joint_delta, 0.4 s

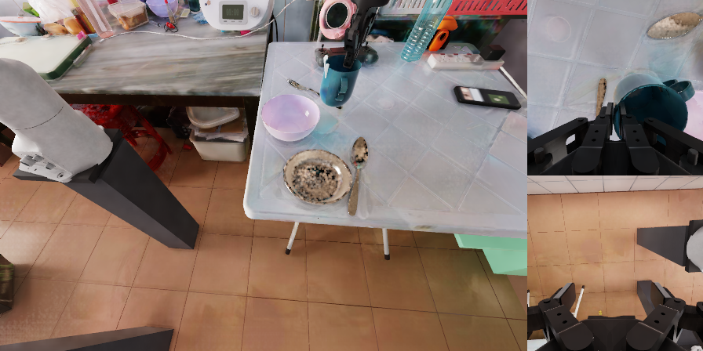R joints -1 -39 0 -154 1 112 46, 321 -252 299, -5 1 -100, -100 4 5, 85. L joints 13 39 6 -81 -8 117 7, 684 454 162, -3 -7 -100, -51 -86 7, 7. Camera 521 -70 441, -7 54 -84, 100 7 -3

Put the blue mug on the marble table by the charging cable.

L522408513405514502554493
